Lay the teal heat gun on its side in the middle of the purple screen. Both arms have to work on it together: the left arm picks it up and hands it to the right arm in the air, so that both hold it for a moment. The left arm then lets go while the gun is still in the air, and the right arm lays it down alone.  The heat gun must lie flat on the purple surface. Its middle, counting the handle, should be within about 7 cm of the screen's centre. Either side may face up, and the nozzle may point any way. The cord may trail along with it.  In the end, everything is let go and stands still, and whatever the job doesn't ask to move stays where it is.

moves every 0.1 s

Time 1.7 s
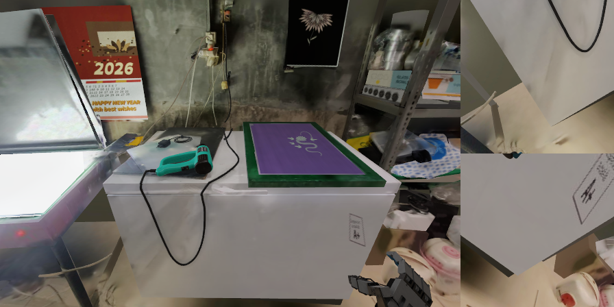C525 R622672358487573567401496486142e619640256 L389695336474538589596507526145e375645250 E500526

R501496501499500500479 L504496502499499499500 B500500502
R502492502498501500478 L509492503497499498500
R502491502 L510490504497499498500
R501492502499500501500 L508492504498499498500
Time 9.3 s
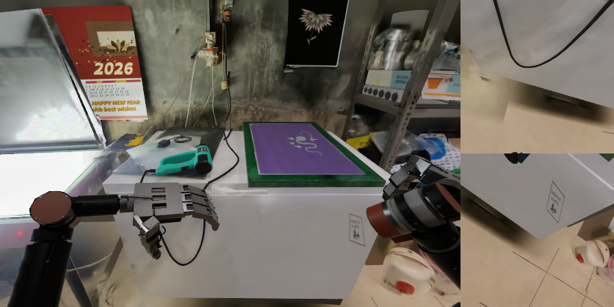C525 R632595369474595515403475495117e627607298 L461616353479596521564498577145e403621293 E500526

R500490501498499501500e491493507 L507489501499497499500
R500489502498499501500e490493507 L508489502499497498500
R499489502498499502500 L508489502499496498500
R499489501498499501500 L508489501499496498500e494495505
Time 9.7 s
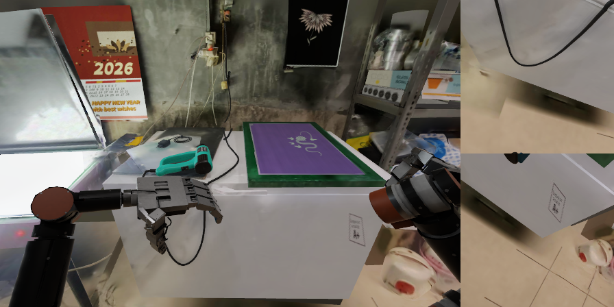C525 R632591369472595511404473495117e625603301 L464611354481597517559498580145e405619294 E500526

R499489501498499501500 L509488501499497498500e491495506
R500489502 L507489502499498499500
R500491502499500501500 L506490502499498499500
R499491501498499501500e470499506 L507490501499497498500
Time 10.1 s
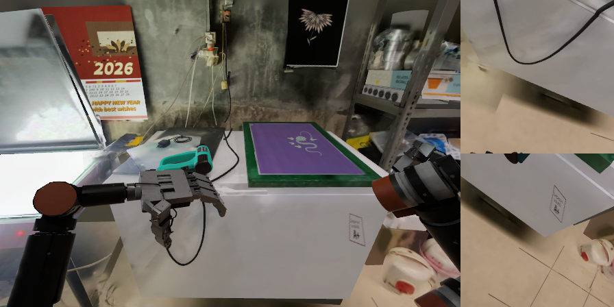C525 R633586370472596508404472495118e623599304 L467607354482597514556498583145e403616296 E500526

R499489501498499501500e472496503 L508489501499496498500e494493500
R496492502498499503500 L508489501500496498500e491490498
R500488501497499501500 L507488501500497498500
R499488501497499502500 L508488501499497498500
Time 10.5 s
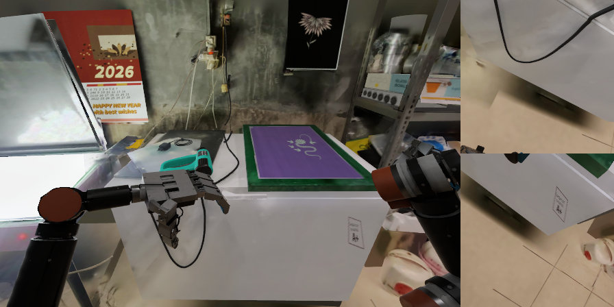C526 R632586371469595503405469491118e619599305 L472606350484598512548497588145e405617288 E500526

R499488501498498502500 L508487501499497498500
R500488501498498501500 L508487501499496498500e494486499
R500490501 L507489500499497498500e490488500
R500489501498500501500 L505489501499497499500
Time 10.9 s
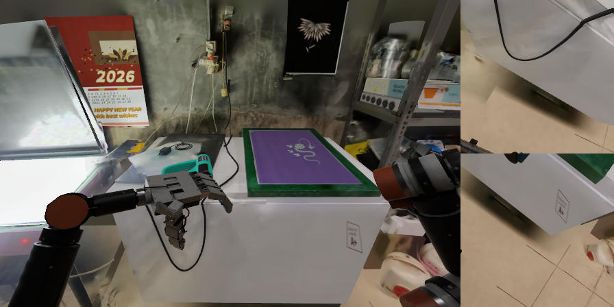C526 R631588373467595500406467492118e618598306 L474608355487599510544497590145e403618291 E500526

R500489501497499501500 L507488501499496498500
R499487501498498501500 L508487500500497497500
R499488501498499502500 L507488500499496497500e495487496
R500488501497499502500 L507487500499496498500e493486497
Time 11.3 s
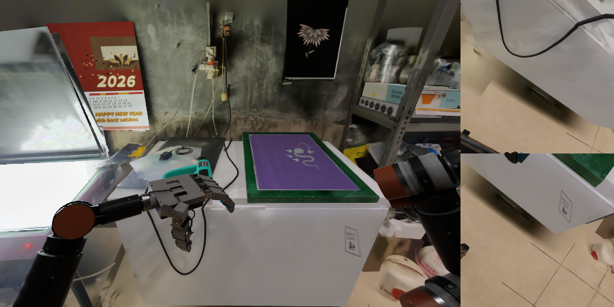C525 R628591372465594496407465492118e615599305 L475610355491599508539497592145e400621289 E500526

R500488501497499501500 L507487501500497498500
R499488501498499501500 L508487501499496497500
R499491501 L505491500499497499500
R500492500499499501500e502488500 L505491499500498498500e495491498
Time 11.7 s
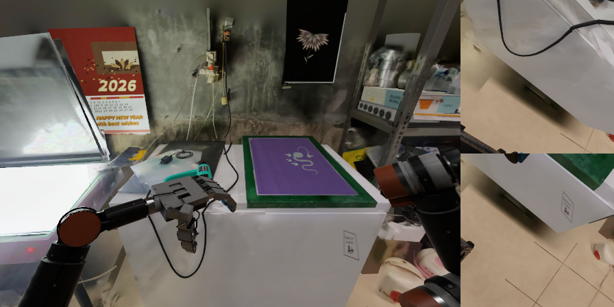C526 R631590374464593493407463491118e617596307 L480608358494600506534496594145e404619289 E500526

R499491500497499502500 L507489500500497497500e495490495
R500489501 L506487500500496498500
R500489501498499501500 L507486500500496497500
R499490501498498501500 L507487500500496497500
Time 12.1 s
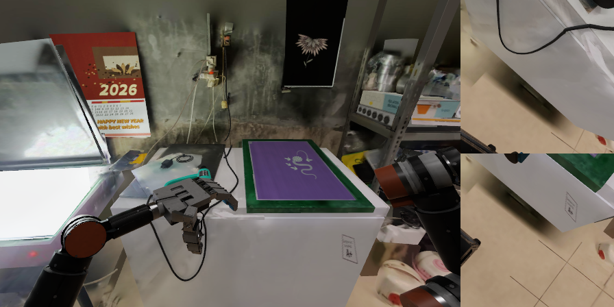C526 R635599368462592489408461492118e622603300 L487616352498600506528495596145e409629280 E500526

R499489501498499501500 L507487500500496497500
R500493500 L506491500500497498500
R500492500499499501500 L506490499499497498500
R500491501498499501500 L507489499499496497500
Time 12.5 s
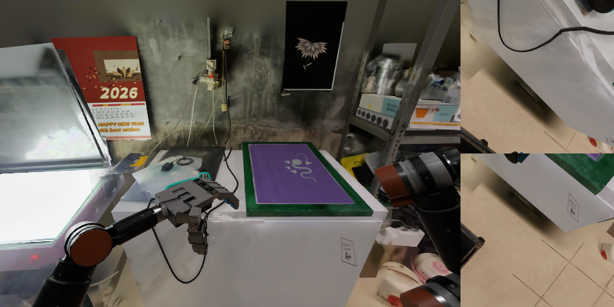C526 R630595371461591487409460491118e618597304 L485611355501600506523494597145e409624279 E500526

R500489501497499501500 L507487500500496497500
R499491500 L506489500500497497500
R500495500 L503494499
Re504496500
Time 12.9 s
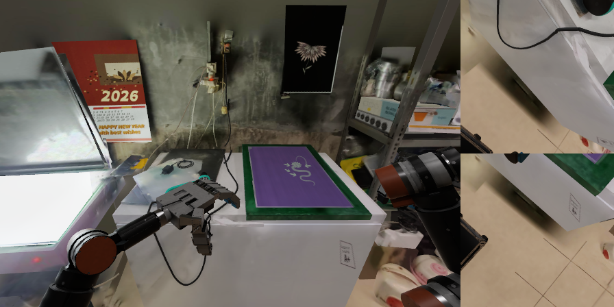C525 R626603375461591484409459490118e615603307 L483618358504600506518494598145e408632278 E500526

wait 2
B505501501
B509503502
B514504503
B518506503
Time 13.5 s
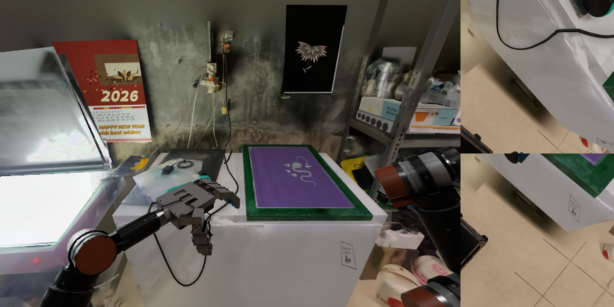C525 R626603376461591484409459490118e615603308 L483618358504600506518494598145e408632279 E500526

B520506504
B520507504
B520507504
B520507504
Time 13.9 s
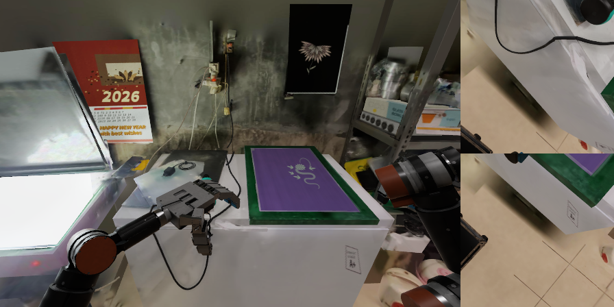C526 R631602372461591484409459490118e619602304 L488617355504600506518494598145e412631275 E500526

B520507504
B521506504
B521506505
B521506505
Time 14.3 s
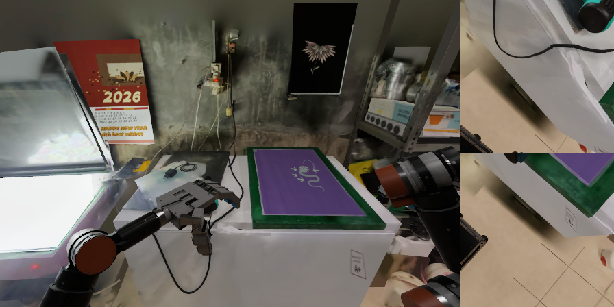C525 R631599375461591484409459490118e620600307 L488615357504600506517494598145e413628277 E500526

B521507504
B520507505
B520507505
B520507504
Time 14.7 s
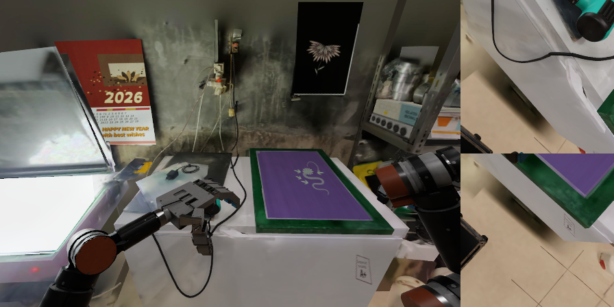C525 R629601374461591484409459491118e617601306 L486616358504600506518494598145e410629278 E500526

B520507504
B521507504
B521507504
B521506505
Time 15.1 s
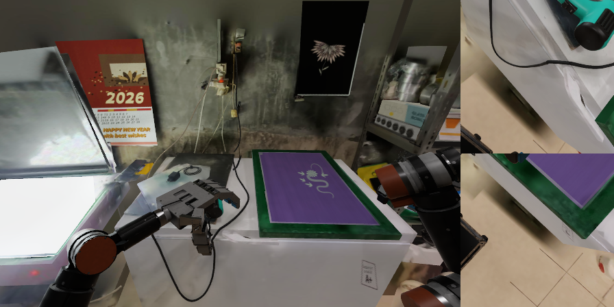C525 R630600375461591484409459490118e620601307 L487615356504600506517494598145e413629276 E500526

B521506505
B520506505
B520507505
B520507504
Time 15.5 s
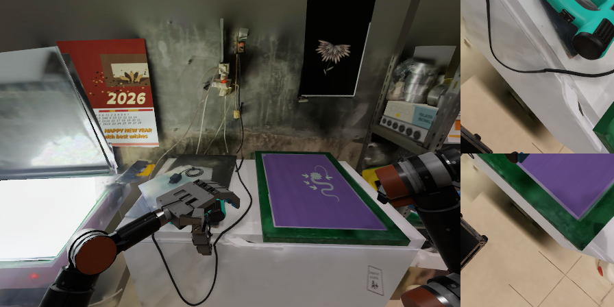C526 R631602373461591484409459491118e619602305 L487617356504600506518494598145e412630276 E500526

B520507504
B521507504
B521507504
B521506505
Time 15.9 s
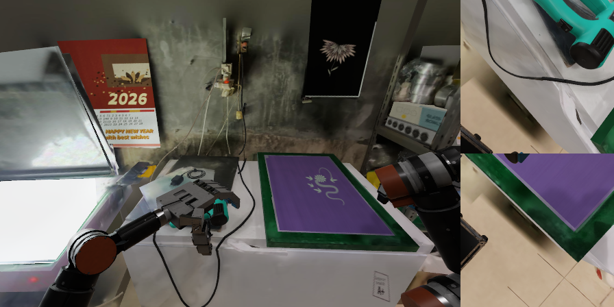C526 R631600377461591484409459490118e620601309 L488615360504600506518494598145e413629280 E500526

B520506505
B520506505
B520507504
B520507504
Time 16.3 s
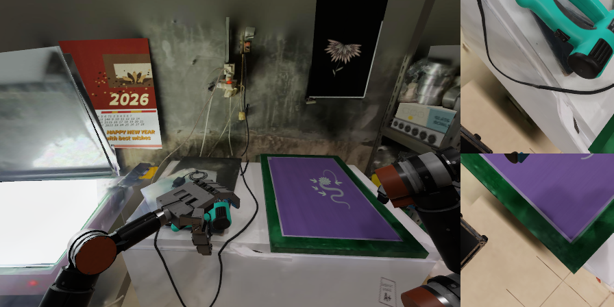C525 R631599376461591484409459490118e620600308 L488615358504600506517494598145e413628278 E500526

B521507504
B521507505
B521507505
B521506504
